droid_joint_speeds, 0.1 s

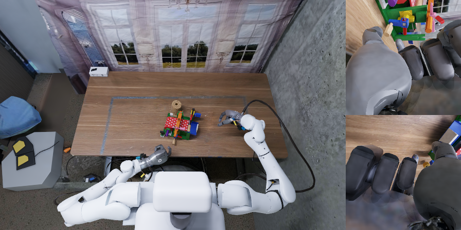R joints -62 -60 8 -127 -9 -37 57, 473 -268 181, -21 39 -90, -86 37 36, 31, tips -66 -140 233, -63 -180 234, -26 -135 139, -12 -143 129, 5 -151 122. L joints 86 64 22 -124 127 10 25, 343 75 75, 90 -10 -43, 11 -89 44, 31, tips -69 148 218, -69 189 219, -32 147 125, -13 153 117, 9 153 118. Camera -107 31 1335, 48 0 -88, 1 -100 1

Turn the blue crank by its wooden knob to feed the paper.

[0.00, 0.00, 0.00, 0.00, 0.00, 0.00, 0.00, 0.68, 0.000, 0.000, 0.000, 0.000, 0.000, 0.000, 0.000, 0.000, 0.000, 0.000, 0.000, 0.000, 0.000, 0.000, 0.000, -0.61, -0.28, 0.42, 0.34, 0.89, -0.10, 0.41, 0.68, 0.000, 0.000, 0.000, 0.000, 0.000, 0.000, 0.000, 0.000, 0.000, 0.000, 0.000, 0.000, 0.000, 0.000, 0.000]
